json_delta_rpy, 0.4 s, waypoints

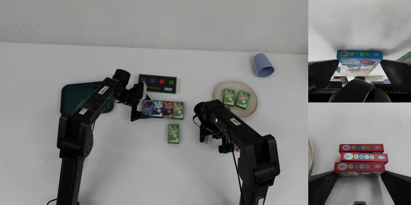R 333 -310 23, -7 -70 -71, -100 9 0, 81. L 460 54 15, -1 -71 -70, 100 0 0, 87. Camera 18 18 883, 48 1 -88, 4 -100 1

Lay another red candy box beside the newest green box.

{"right": {"position": {"x": -0.5, "y": 6.1, "z": 10.2}, "rotation": {"roll": 2.6, "pitch": 0.0, "yaw": 0.0}, "grip": 0.86}, "left": {"position": {"x": -6.0, "y": 10.1, "z": 24.4}, "rotation": {"roll": 0.9, "pitch": -0.3, "yaw": -0.1}, "grip": 1.00}}
